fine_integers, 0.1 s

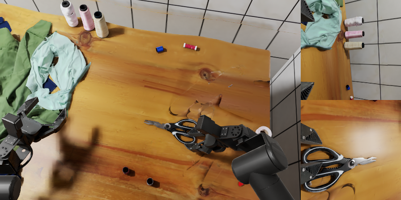R 432 -163 25, 13 56 -82, 98 -20 1, 39. L 480 337 125, 94 -24 -26, -25 -97 -3, 108. Camera 150 -49 949, 41 5 -91, 12 -99 0
43169,-16326,2506,-20780,-17026,-6690,3885,47952,33672,12455,23699,-3325,18240,10800

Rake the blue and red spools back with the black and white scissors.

42653,-16442,1791,-20852,-16877,-6495,2637,47952,33672,12455,23699,-3325,18239,10800
